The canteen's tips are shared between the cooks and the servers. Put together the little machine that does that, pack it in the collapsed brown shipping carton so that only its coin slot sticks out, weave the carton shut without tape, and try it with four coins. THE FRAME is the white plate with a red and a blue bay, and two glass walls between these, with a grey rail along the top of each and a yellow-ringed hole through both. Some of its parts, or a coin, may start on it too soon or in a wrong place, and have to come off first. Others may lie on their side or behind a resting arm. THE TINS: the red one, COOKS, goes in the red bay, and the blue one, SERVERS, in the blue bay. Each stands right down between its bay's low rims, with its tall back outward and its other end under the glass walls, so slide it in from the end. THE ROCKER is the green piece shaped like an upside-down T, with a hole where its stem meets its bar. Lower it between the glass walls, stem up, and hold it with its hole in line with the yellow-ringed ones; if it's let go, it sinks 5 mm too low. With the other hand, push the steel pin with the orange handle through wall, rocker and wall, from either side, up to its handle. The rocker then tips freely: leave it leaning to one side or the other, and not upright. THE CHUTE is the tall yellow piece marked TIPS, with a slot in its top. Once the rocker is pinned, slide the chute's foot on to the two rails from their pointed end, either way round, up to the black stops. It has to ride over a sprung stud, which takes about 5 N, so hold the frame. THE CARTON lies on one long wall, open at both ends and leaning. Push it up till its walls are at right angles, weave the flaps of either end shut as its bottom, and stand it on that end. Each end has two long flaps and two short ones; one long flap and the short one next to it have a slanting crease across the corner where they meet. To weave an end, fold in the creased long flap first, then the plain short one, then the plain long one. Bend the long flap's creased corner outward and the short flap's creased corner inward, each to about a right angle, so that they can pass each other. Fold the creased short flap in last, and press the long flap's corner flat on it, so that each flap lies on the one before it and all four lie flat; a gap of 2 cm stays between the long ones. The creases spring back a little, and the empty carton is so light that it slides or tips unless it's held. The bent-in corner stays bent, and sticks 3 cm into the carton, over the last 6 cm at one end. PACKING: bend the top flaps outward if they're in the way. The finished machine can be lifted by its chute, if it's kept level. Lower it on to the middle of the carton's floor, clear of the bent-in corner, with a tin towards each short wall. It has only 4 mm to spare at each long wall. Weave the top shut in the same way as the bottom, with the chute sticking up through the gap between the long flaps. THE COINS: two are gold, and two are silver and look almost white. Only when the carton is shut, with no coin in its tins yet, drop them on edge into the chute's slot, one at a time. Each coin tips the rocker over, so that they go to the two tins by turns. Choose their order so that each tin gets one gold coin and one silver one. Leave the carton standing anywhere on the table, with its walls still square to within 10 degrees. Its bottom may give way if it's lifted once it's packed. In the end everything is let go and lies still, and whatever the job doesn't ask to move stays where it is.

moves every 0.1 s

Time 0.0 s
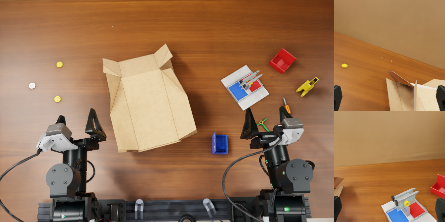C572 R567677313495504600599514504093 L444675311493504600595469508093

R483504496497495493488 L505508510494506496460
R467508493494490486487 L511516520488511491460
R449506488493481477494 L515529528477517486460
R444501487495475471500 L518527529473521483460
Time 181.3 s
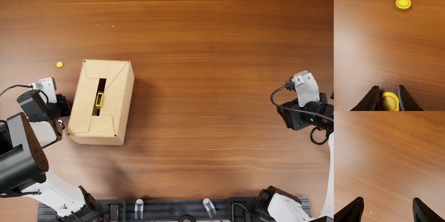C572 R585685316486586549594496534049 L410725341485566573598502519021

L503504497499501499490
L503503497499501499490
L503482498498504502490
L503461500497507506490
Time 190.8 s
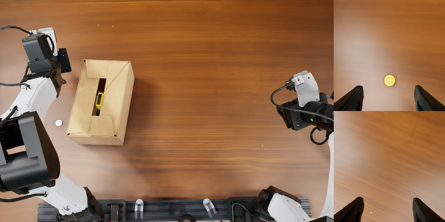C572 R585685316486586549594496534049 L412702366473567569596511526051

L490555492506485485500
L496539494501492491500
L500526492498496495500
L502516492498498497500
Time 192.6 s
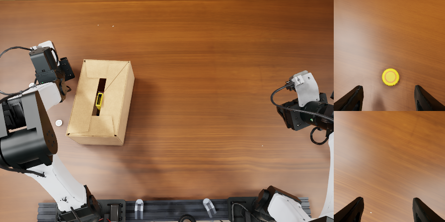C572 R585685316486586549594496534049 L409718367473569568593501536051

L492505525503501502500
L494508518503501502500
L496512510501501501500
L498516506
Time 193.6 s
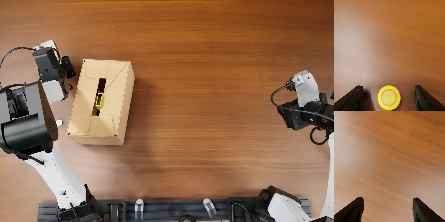C572 R585685316486586549594496534049 L408725373473566570593500536051

L500505501
L500504500
L500504499
L501504498
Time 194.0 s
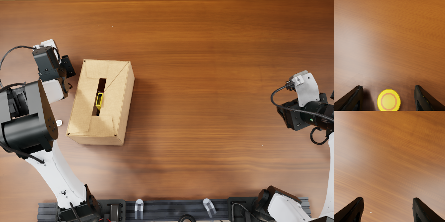C572 R585685316486586549594496534049 L407725373473566570594501535051

L501504498
L501504498
L501504498
L501504498498499499460
L501504498498499499460
L503503499499500499480
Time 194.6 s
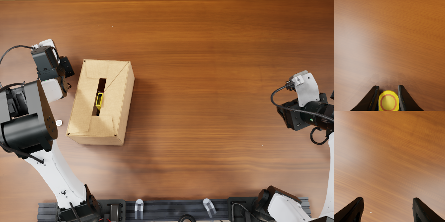C572 R585685316486586549594496534049 L406725373472566569593502536021

L504503499500501499490
L504503499499501499490
L504504498499500499490
L506482497497503502490
L510461496495506506490
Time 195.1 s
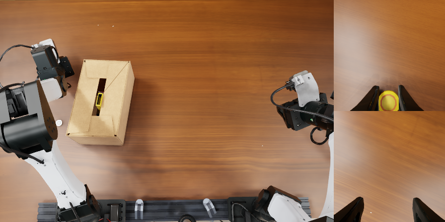C572 R585685316486586549594496534049 L407725372473570567593502535021

L516439489488516516490
L518417490485525526490
L515402497486533533490
L509391505491536537490
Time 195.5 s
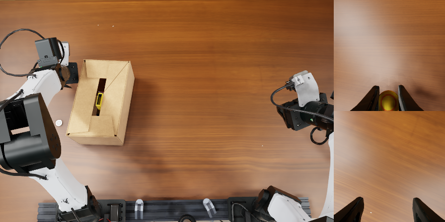C572 R585685316486586549594496534049 L417716359479586547598521505021

L509399502490538538490
L512412493487538538490
L515424489485538537490
L517429487485538536490
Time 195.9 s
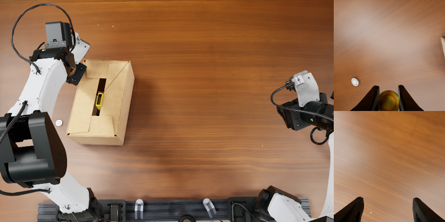C572 R585685316486586549594496534049 L424703351473590534584539462021

L518433486486538536490
L519435485487538535490
L521438483487537534490
L525443480486536533490
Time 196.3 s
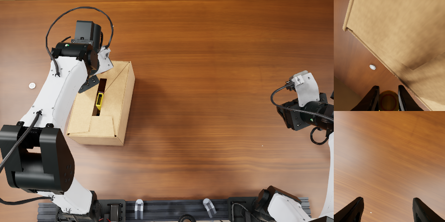C572 R585685316486586549594496534049 L434693338456588521540539417021

L531448477486536531490
L533448476488534530490
L534457474490530526490
L535467474493526522490
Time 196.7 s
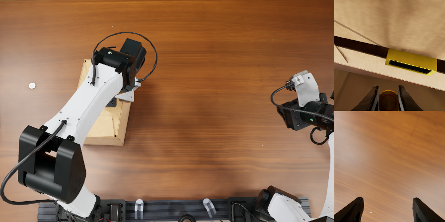C572 R585685316486586549594496534049 L446687323440579515495515401021

L523483488501517514490
L512498499506510508490
L501501505508504505490
L498499507509501503490
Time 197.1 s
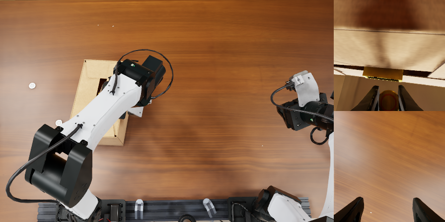C572 R585685316486586549594496534049 L451689320436574518482509402021

L499496509509501500490
L499496510508500498490
L499493509507500499490
L499491507507500499490
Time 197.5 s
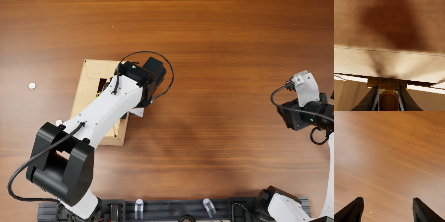C572 R585685316486586549594496534049 L451691320436574519482510402021

L499490506507500499490
L499490506507500499490
L499490506506501499490
L499490506506501499490
L498491505506500499490
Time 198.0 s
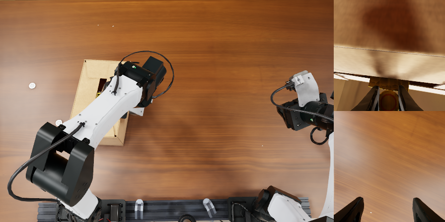C572 R585685316486586549594496534049 L451691321436574521482512402021

L498491503505500500490
L498491502504500500490
L498492502503500500490
L498494502
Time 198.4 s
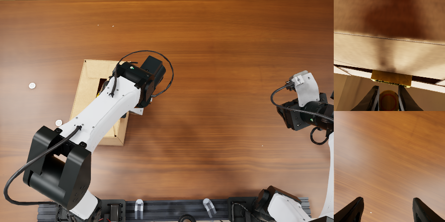C572 R585685316486586549594496534049 L451690322437574523483515403021

L499497502
L500498501
hold
hold
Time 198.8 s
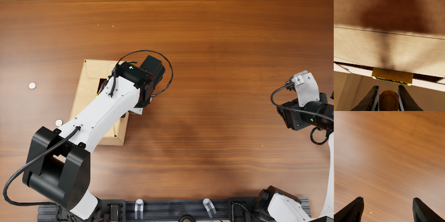C572 R585685316486586549594496534049 L451689322436574523483516403021

L501499501500500500526
L501499501500500500526
L501499501500500500515
hold
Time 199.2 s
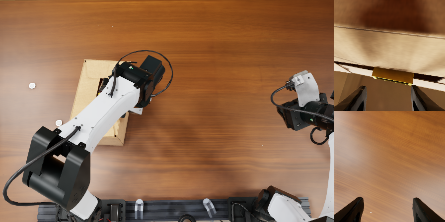C572 R585685316486586549594496534049 L451689322436574523483516403045

L501499502
L501500502
L501500502
hold
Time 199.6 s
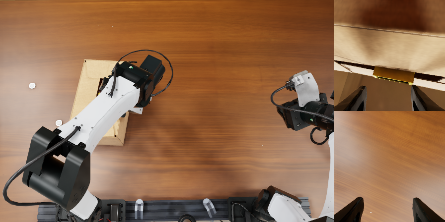C572 R585685316486586549594496534049 L451689322437574524483516403045

hold
hold
L494481501503497498507
L487460502507493497507
